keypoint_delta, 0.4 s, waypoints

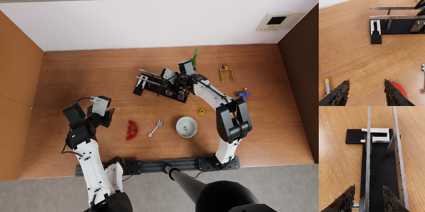R 36 834 400, -65 72 26, 37 -1 93, 31. L -229 729 229, 28 67 69, 93 0 -37, 39. Camera 949, 0 95 31, 100 0 0

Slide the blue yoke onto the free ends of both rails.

R543444515510511505524513509 L499500500505500498497501501
